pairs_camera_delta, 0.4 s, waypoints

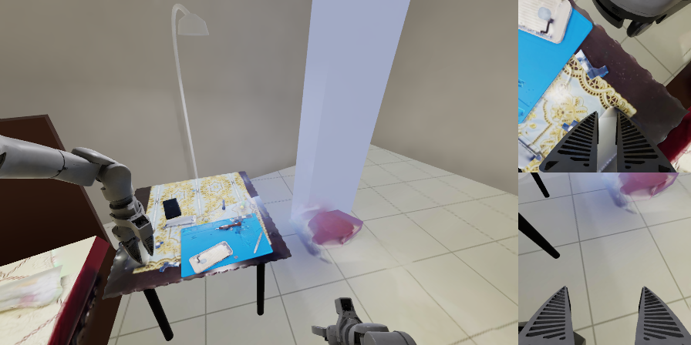R 258 564 750, 0 53 85, 100 2 0, 119. L -402 293 734, 0 87 50, -56 41 -72, 31. Base. Camera 643, 0 -87 -49

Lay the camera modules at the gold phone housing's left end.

L: position x=+0 y=+0 z=+0 rotation rx=+0.1 ry=-0.1 rz=-0.1 grip=-1 | base forward=+18 left=+4 turn_left=+0.0
